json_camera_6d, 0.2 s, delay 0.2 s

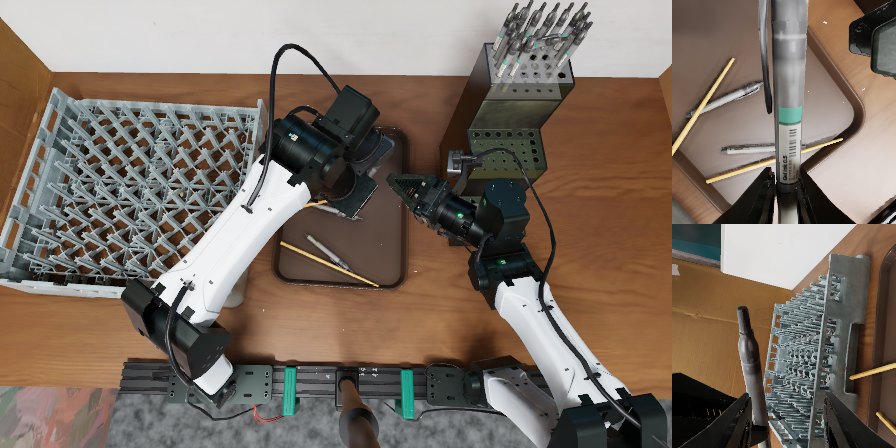R 102 -68 709, -79 -49 37, 31 21 93, 33. L 28 -50 703, 29 15 95, 73 60 -32, 10. Camera 906, -1 -34 -94
{"right": {"position": [0.102, -0.068, 0.709], "rotation": [0.533, -0.846, 0.018, 0.308, 0.214, 0.927], "gripper": 0.033}, "left": {"position": [0.028, -0.050, 0.703], "rotation": [0.614, -0.786, -0.063, 0.734, 0.599, -0.319], "gripper": 0.010}}

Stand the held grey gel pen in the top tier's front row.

{"right": {"position": [0.102, -0.076, 0.699], "rotation": [0.544, -0.839, -0.013, 0.307, 0.185, 0.934], "gripper": 0.033}, "left": {"position": [0.028, -0.050, 0.703], "rotation": [0.617, -0.785, -0.064, 0.733, 0.602, -0.319], "gripper": 0.000}}
